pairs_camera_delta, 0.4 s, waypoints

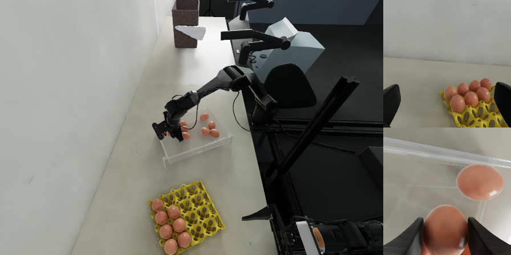R -96 24 891, -13 41 90, -50 -81 30, 42. L 148 279 437, -99 11 7, -4 -78 62, 98. Camera 736, 0 -67 -75

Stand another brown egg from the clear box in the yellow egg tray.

R: position x=-3 y=-27 z=-50 rotation rx=-5.7 ry=-14.4 rz=+6.8 grip=-10 | L: position x=+0 y=+0 z=+0 rotation rx=+0.1 ry=+0.0 rz=+0.0
